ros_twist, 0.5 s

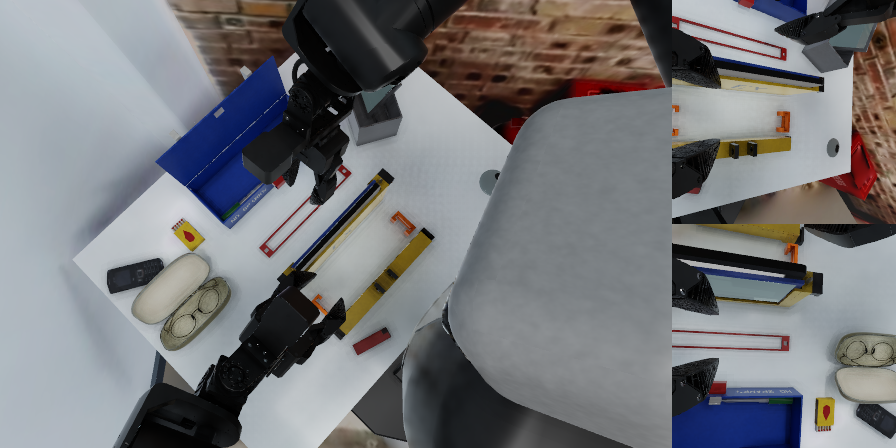R 359 -1 156, -5 34 -94, 100 6 -3, 44. L 212 93 180, 1 -67 -74, -100 -2 0, 51. Camera 183 100 854, 13 -14 -98, -72 -69 0

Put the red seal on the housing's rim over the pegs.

right_twist: {linear: {x: 0.007, y: -0.007, z: -0.123}, angular: {x: 0.14, y: -0.04, z: -0.08}}
right_gripper: {position: 0.045}
left_twist: {linear: {x: -0.067, y: -0.084, z: -0.060}, angular: {x: 0.21, y: 0.01, z: -0.01}}
left_gripper: {position: 0.052}
